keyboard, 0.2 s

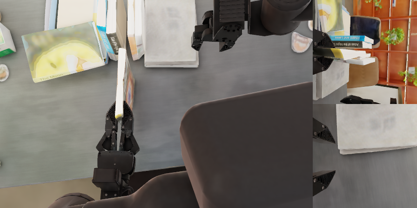R 145 746 275, 0 100 4, 100 0 -4, 54. L -83 686 102, 2 21 98, 100 -4 -1, 14. Camera 893, 0 99 16, 100 0 0

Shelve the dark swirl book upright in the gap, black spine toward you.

L> d1 w4 j2 x14
